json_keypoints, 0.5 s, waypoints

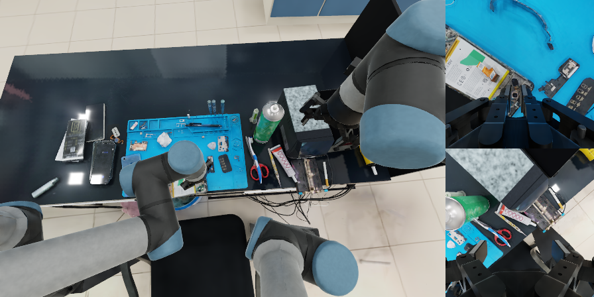R 320 -398 289, -4 0 -100, -67 -74 3, 85. L 271 -63 32, 0 0 -100, 63 -77 0, 12. Camera 138 -138 755, 31 -2 -95, -7 -100 0
{"right": {"points": [324.1, -398.3, 409.4, 355.0, -359.6, 288.2, 284.4, -437.2, 290.8]}, "left": {"points": [270.8, -62.7, 152.1, 281.4, -75.4, 32.2, 261.0, -50.6, 32.0]}}

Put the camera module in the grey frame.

{"left": {"points": [272.1, -61.2, 149.3, 286.4, -78.4, 29.3, 258.5, -44.4, 29.2]}}
